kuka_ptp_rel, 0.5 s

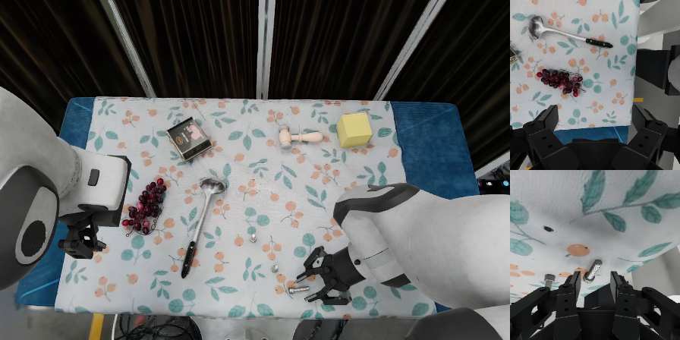R joints 29 15 -26 -158 62 125 -38, 247 -130 31, -33 63 -70, -89 -46 0, 36. L joints 1 -40 -1 -154 0 113 45, 325 251 308, -3 1 -100, -100 0 3, 85. Camera 192 -3 869, 38 1 -92, 4 -100 1

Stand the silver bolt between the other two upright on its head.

R: PTP_REL {A1 -0.02, A2 2.16, A3 1.11, A4 0.61, A5 2.37, A6 0.22, A7 -1.69}
R: GRIP(35.7)
